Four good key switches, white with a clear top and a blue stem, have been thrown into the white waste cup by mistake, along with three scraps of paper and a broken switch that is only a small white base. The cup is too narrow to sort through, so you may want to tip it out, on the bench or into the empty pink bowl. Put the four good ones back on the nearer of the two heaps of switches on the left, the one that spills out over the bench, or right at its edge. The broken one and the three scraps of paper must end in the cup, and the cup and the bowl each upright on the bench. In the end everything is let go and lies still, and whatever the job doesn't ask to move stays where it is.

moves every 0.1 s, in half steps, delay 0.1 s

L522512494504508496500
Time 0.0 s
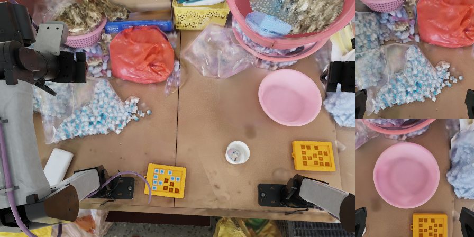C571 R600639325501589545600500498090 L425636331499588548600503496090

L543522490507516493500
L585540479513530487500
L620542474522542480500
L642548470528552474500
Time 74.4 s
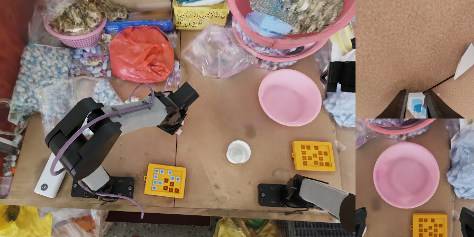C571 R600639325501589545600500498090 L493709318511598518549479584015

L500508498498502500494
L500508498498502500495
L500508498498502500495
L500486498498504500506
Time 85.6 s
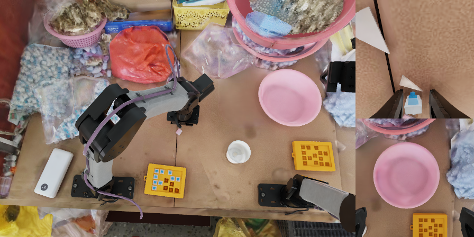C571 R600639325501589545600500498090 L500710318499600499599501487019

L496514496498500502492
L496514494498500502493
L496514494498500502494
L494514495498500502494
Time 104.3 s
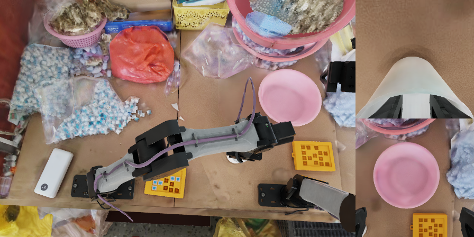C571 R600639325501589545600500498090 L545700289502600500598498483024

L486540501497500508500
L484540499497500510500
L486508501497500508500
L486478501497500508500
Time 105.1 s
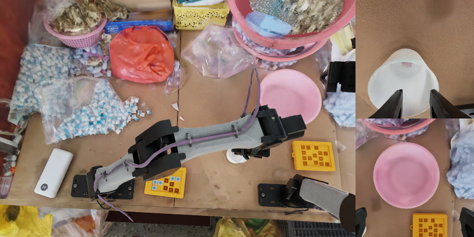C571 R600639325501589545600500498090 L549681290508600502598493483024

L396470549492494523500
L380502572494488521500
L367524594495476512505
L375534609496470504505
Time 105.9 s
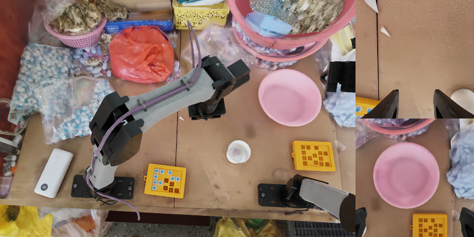C571 R600639325501589545600500498090 L509683318496600497599505514033

L406564602503468494505
L419578587504474496500
L454584552502488496500
L483584532
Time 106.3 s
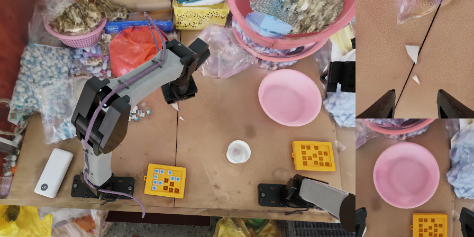C571 R600639325501589545600500498090 L493692333498600497594503533038

L499566514
L503552506
L502540500
L497536494494502503500
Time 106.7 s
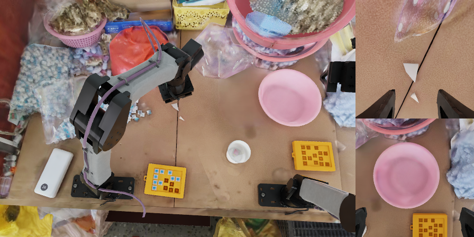C571 R600639325501589545600500498090 L494696336500600501595499532038

L495536492492502505500
L493536491492502505500
L493536489492502505500
L493536489492502505500
L493536489490502505500
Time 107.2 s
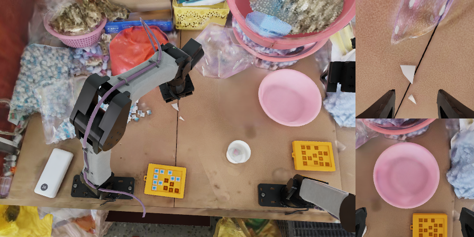C571 R600639325501589545600500498090 L494696336501600501595499532038

L493536491490502505500
L493534491490502505500
L493534489492502505500
L493534489490502505500
L486554481490502505500
L478576474490502505500
L478588474490502505500
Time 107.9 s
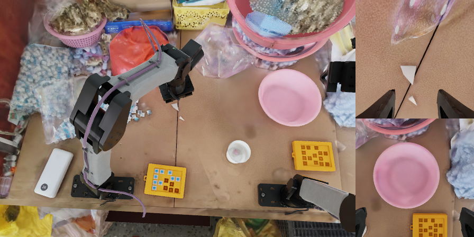C571 R600639325501589545600500498090 L493699334500600500595500532038

L487582483494502503500
L498570498
L498570500
L496566496494502503500
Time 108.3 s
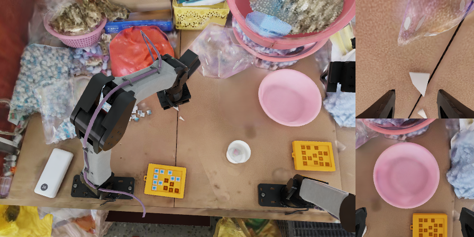C571 R600639325501589545600500498090 L492706333500600500595500532038

L493562493492502505500
L493552491492502505500
L491548489492502505500
L489542487492502505500
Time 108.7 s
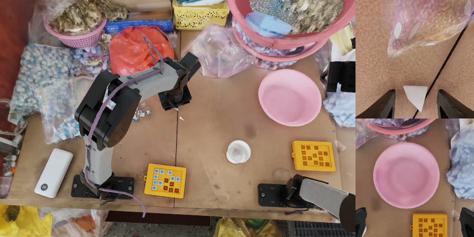C571 R600639325501589545600500498090 L492709334500600501595499532038

L487540485492502505500
L487538485492502505495
L487536485490502505495
L487536485490502505494
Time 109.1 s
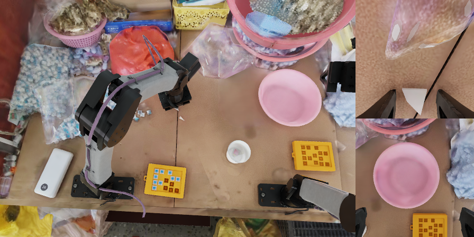C571 R600639325501589545600500498090 L492710334500600501595499532033

L489536485490502505494
L489536485490502505494
L489536485490502505494
L489536485490502505494
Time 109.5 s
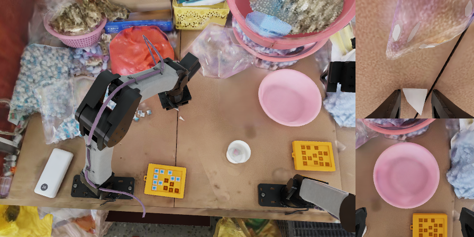C571 R600639325501589545600500498090 L492710334500600501595499532025

L489536485490502505494
L489536485492500505494
L491536487492500503494
L491536487492500503494
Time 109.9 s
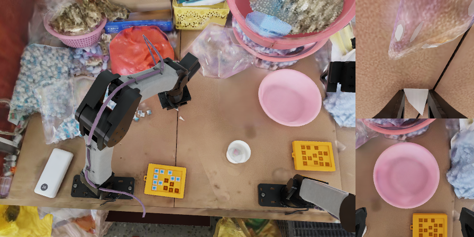C571 R600639325501589545600500498090 L492710334500600501595500531020

L491534485492500503495
L491534485492500505495
L489508485492500505507
L489480485492500505500
L493438487492500503500
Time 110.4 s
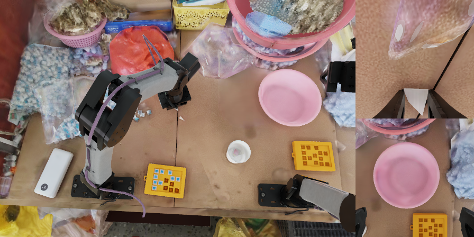C571 R600639325501589545600500498090 L492710334499600500595500531020

L493396489492500503500
L497376494
L495370492
L491408487
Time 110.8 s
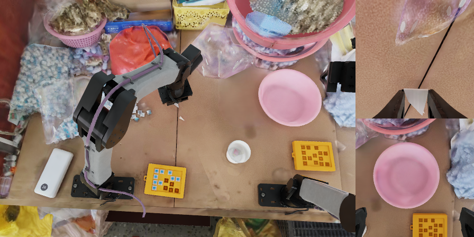C571 R600639325501589545600500498090 L493696335499600499595501531020

L487446483
L487474483
L491482487
L495482492
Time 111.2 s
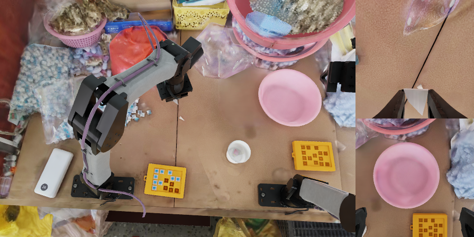C571 R600639325501589545600500498090 L491692333497600497595504531020

L498482496
L498482496
L498482496
L498482496
L498482496
L498482496
L498482498
L500484500
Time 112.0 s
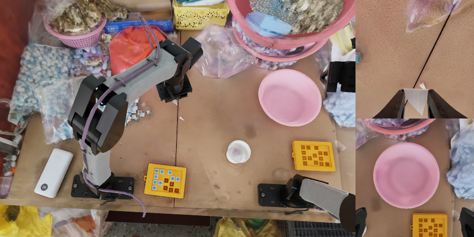C571 R600639325501589545600500498090 L491691332497600496595504531020

L500488502
L500494502
L500494504
L500494504
L500494504
L500494504
L500494504
L500494504
L500494504
L502494504
L502496502
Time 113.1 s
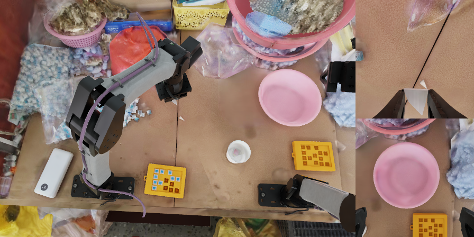C571 R600639325501589545600500498090 L491690332498600496595503531020

L502496502
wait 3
L525496482
L549492462
L586486428500502500500
L618482402500504500500
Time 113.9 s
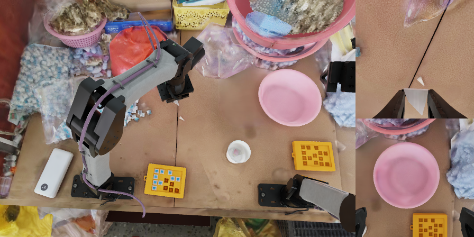C571 R600639325501589545600500498090 L496689329498600497596503529020

L633484386
L632494380498498502500
L628512381495494506500
L624528379493492511500
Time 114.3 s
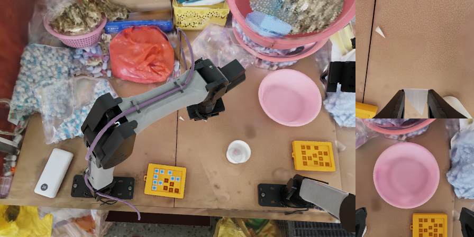C571 R600639325501589545600500498090 L520681310504600501597496522020

L615536386493492513500
L605536391493492513500
L573534417495490512500
L547536440495490514500
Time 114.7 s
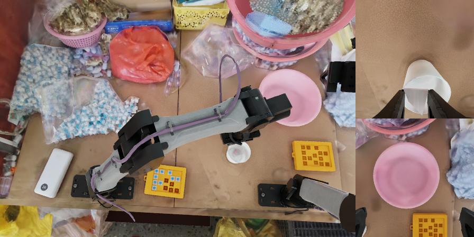C571 R600639325501589545600500498090 L542682293505600499598495520020

L513536465495490516500
L499536484497492514500
L489538491497494514500
L491538493497496512500
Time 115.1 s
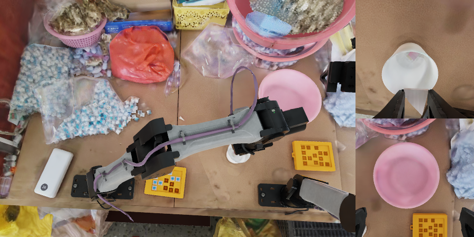C571 R600639325501589545600500498090 L544682290503600499597497523020

L493536493497496512500
L493536493497498512500
L493536493497498512500
L497536492499498510500
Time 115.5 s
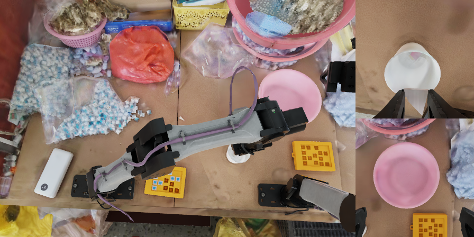C571 R600639325501589545600500498090 L544682289502600498597498523020

L497536494499498510500
L497538494499498510500
L497538494499498510500
L497538494499498510500
L497538494499498510500
L497562492499498510500
L497586488499498510500
L495608490499498510500
